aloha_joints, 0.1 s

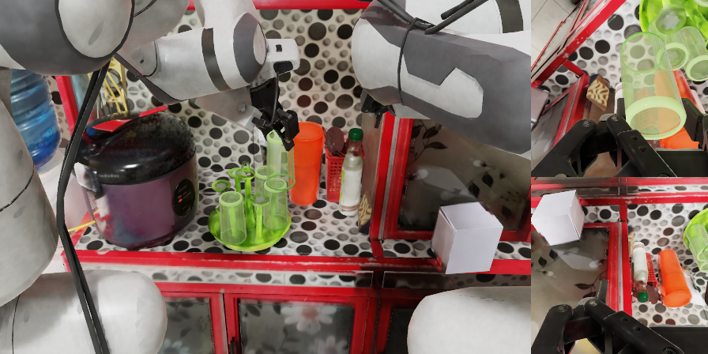R joints 3 -62 10 -160 5 127 8, 354 -177 407, 49 0 -87, 2 100 2, 87. L joints 9 -7 -30 -134 -24 146 39, 529 22 283, 27 -27 -92, 69 73 -1, 53. Camera -308 -6 738, 84 6 -54, 5 -100 -2
[0.161, -0.129, -0.530, -2.335, -0.423, 2.547, 0.673, 0.60, 0.044, -1.077, 0.176, -2.789, 0.084, 2.222, 0.137, 1.00]

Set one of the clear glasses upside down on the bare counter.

[0.156, -0.057, -0.608, -2.352, -0.270, 2.668, 0.402, 0.14, 0.044, -1.077, 0.176, -2.789, 0.084, 2.222, 0.137, 1.00]
